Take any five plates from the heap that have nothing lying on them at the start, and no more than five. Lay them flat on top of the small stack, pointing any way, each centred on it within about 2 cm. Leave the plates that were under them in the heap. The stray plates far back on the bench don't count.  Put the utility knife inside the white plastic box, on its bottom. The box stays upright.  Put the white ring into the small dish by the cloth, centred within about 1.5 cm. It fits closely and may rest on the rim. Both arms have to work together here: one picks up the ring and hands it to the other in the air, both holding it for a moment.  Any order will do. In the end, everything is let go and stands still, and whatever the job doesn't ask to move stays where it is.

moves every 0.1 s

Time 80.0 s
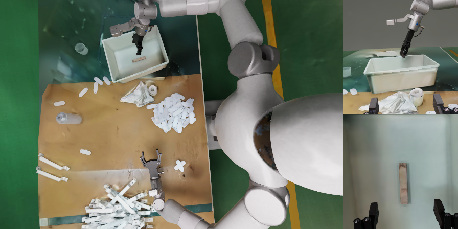C586 R454711363461591487470500595070e559640373 L479694219482482597598500518070e547656141

hold
hold
hold
hold
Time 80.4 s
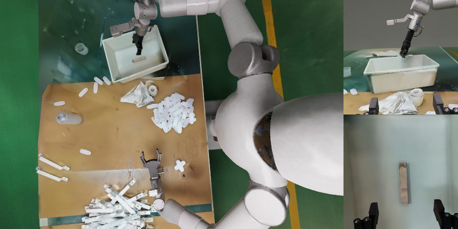C586 R454711363461591487470500595070e559640373 L479694219482482597598500518070e547656141

hold
hold
hold
hold
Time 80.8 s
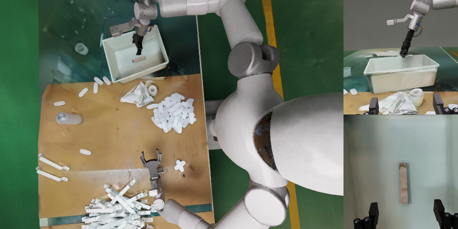C586 R454711363461591487470500595070e559640373 L479694219482482597598500518070e547656141

done
